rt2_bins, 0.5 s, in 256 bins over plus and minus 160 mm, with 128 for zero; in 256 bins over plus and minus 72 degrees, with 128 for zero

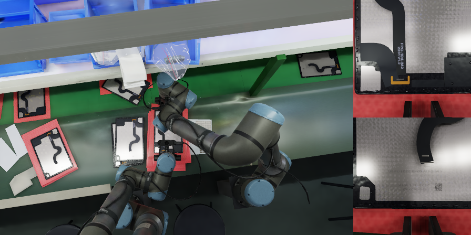R 499 34 35, -13 1 -99, 13 99 0, 21. L 230 72 38, 18 -2 -98, -14 -99 0, 23. Camera 114 41 1422, 22 -3 -97, -14 -99 0

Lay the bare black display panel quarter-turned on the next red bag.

0 128 128 138 128 128 128 192 127 128 138 128 128 128 187
